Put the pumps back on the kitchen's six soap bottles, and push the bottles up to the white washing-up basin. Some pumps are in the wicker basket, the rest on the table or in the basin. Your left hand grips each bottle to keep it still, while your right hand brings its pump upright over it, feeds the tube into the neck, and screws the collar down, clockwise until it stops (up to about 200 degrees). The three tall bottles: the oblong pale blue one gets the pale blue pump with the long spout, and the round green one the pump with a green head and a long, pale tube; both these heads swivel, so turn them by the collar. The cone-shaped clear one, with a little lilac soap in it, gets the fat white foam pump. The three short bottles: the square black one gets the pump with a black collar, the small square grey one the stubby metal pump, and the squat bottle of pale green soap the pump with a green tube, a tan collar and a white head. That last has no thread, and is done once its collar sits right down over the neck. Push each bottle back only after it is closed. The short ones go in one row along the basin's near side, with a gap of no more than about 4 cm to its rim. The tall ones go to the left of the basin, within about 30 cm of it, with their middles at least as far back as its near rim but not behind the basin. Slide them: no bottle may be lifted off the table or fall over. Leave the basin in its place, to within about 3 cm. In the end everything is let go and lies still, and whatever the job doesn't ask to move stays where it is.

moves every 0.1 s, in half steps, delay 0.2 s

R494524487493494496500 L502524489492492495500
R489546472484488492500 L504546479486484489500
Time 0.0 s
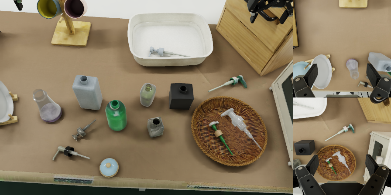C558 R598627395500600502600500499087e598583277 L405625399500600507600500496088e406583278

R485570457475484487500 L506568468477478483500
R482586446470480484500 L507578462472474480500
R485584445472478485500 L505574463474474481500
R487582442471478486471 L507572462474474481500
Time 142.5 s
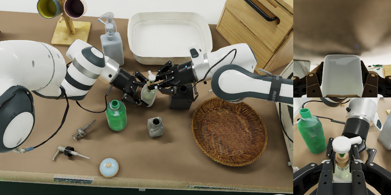C558 R511683375413550499498500600026e653629300 L515708374581553473533499595063e428600304

R500492504
R500494504
R499494502
R500494500
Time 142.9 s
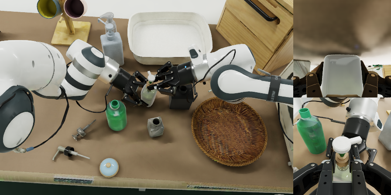C558 R510683375413549499498500600026e653630301 L515708374581553473533499595063e428600304

R500496500
R500496500
R500496500
R500496500
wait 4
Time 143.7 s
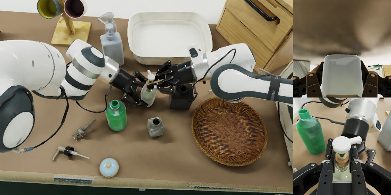C558 R510682375413549499498499600026e653630301 L515708375581553473532499595063e427600304

hold
R502504497
R504506498
R504504498
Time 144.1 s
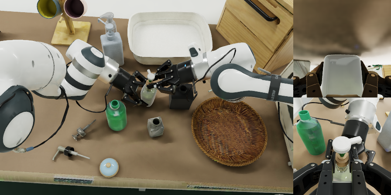C558 R510682375413550499498499600026e653629301 L515708375581553473532499595063e427600304

R503504499
R503504499
R503504499
hold
R503504499499502497490
R503504499
R503510499499502494490
R503514499500500493490
R501520498
R498524499
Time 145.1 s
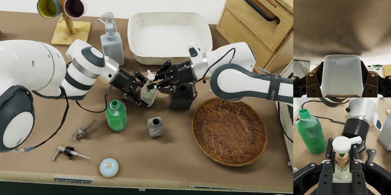C558 R511683375414551499498499600026e653628301 L515708375581553473532499595063e427600304

R497526501
R497526501
R497530501
R497532501
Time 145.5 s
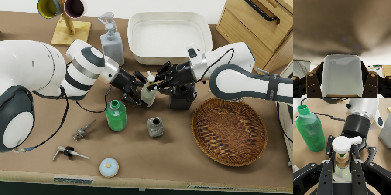C558 R511684375415553499498499600026e652627301 L515708375581553473532499595063e427600304

R497538501
R497544501
R497544501
R497544501
R497544501
R497544501
R497544501
R497544501
R497544501
R497544501
R498544499
R500532500
R500522500
R500514500
R500506500
R500500500
R500494500 L501504498
R500494500
R499490502
R497486501
R496486502
R492484505
R493486503
R493488503
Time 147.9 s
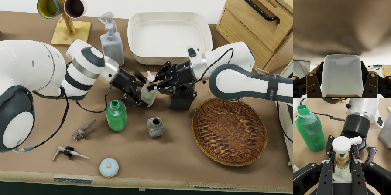C558 R511684375415553499498499600026e652626300 L515708375581553473532499595063e427600304

R493488503
R493488503
R493490503
R494490501
R496494500
R497496501
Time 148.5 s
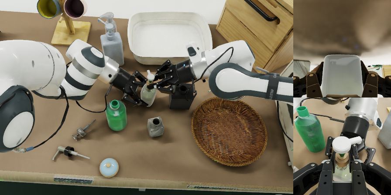C558 R510683376415553499498499600026e651626301 L515708375581553473532499595063e427600304

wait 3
R499502502 L501502498
R499504502
R499508502
R499514502
R499520502
R499526502
R498530503
R498530503
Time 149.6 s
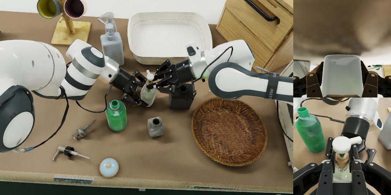C558 R510683375415553498498500600026e651626301 L515708375581553473532499595063e427600304

R498530503
R498524503
R498524503
R498526503505502503490
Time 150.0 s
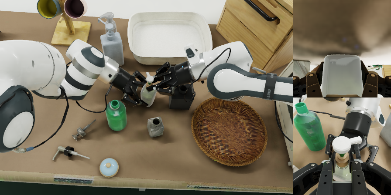C558 R510686375416554497498501600026e651626302 L515708375581553473532499595063e427600304

R497524505507502504490
R497520505507500504490
R498514503507500504490
R499512502507500504490
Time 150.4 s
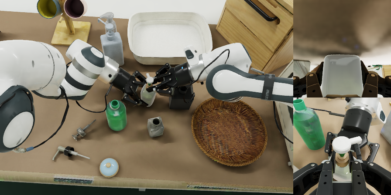C558 R510688375416554498499502600026e650627302 L515708375581553473532499595063e427600304

R499512502507500504490
R499512502507500504490
R499512502507500504490
R499512502
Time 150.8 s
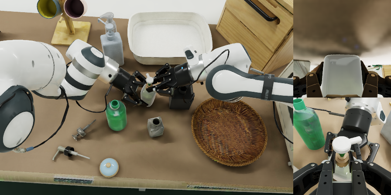C558 R510688376416554498498501600026e650627302 L515708375581553473532499595063e427600304

R499514502
R500514500
R500514500
R500514500
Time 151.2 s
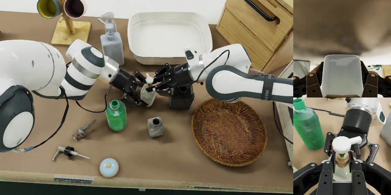C558 R510688376416553498498500600026e650627302 L515708375581553473532499595063e427600304

R500514500
R500514500503500502522 L501498498
R500514500503500502522 L500494500
R500514500503500502522 L500494500
R500510500503500502513 L500494500
R507498497 L500494500
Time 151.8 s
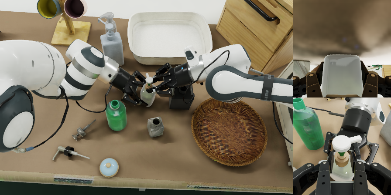C558 R510689376416554499498500600047e650628302 L515708375581553473532499595063e427600304

R517492496 L500494500
R537468497 L500494500
R557446496 L500494500
R558442494 L500494500
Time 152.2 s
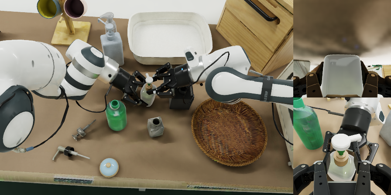C558 R510689377415553499498499600048e652629302 L515708375581553473532499595063e427600304

R556426486498498496500 L500494500
R548416481496496495500 L500494500
R542406479495496492500 L500494500
R530424479494498491500 L500494500
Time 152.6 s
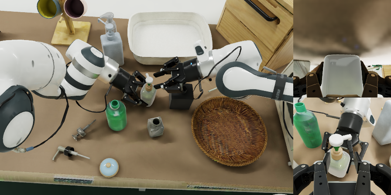C558 R517680379415552501499496600048e655627297 L515708375581553473532499595063e427600304

R537426483491500485507 L497494508499494502490
R544428487491500477507 L497496517499488502490
R550418492490500470506 L493496526499482502490
R545430493491502473500 L493496526500482500490
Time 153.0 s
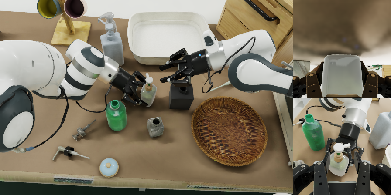C558 R522669378415553501498495600055e658624292 L515708375581553473532500595063e427600304

R549430493491502469500 L489496536500474500490
R550430492491502466500 L486496545500468500490
R544438490491502469500 L485496543499470502490
R500500500500500500500 L500500500500500500490
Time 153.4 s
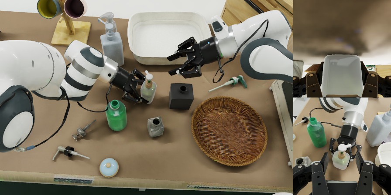C558 R528658378421561501497495600055e657618287 L515708380583552481523500597063e427600304

R500500500500500500500 L500500500
R494510494 L500500493
R498498489 L500500493
R496490488 L500500493
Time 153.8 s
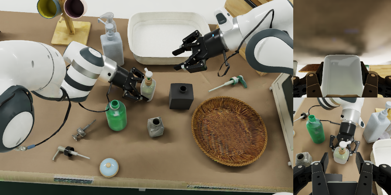C558 R530656380423564502497493600055e656614285 L514708381584552483520499598063e427600304

R496490488e504506500 L500500493
R496490488 L500494493
R496490488e498492496 L500490493
R496492488e496492495 L500490493
R496492488 L500490493
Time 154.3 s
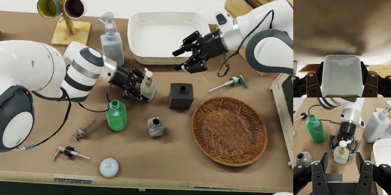C558 R530656380423564502497493600055e656615286 L514708381583552483520499598063e427600304

R496494491 L500490493
R500498493 L500490493
R502502494 L502490494
R503506495 L500490496
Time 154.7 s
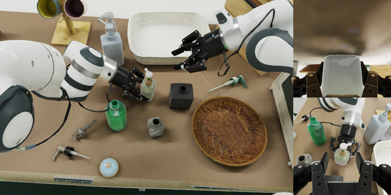C558 R529655379422562501497494600055e656615286 L514708381583553482522499598063e427600304

R504506498 L500492500498498499490
R504504500 L500492504
R504504500 L498492511498492499490
R506504502 L498494515498488499490
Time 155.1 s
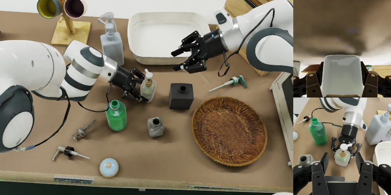C558 R529655379422562500496495600055e656614285 L514708380583553481523499597063e427600304

R504504500 L496494526498482499490
R503502502 L495494535499476497490
L492494542499472497490
L493494545499468497490
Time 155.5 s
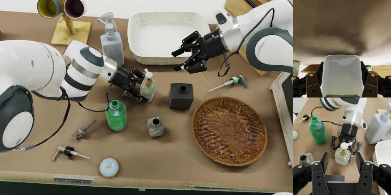C558 R530655379423563501497495600055e655613285 L514708381583553483521499598063e427600304

L490494546500468500490
L490494546500466500490
L490496546500466500490
L489496543500466500490
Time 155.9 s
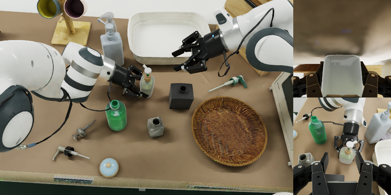C558 R530655379423564501497495600055e655613285 L513708387585552492510499600063e427600304

L490496541500466500490
L492496540500466500490
L490496539500466500490
L491496537500468500490
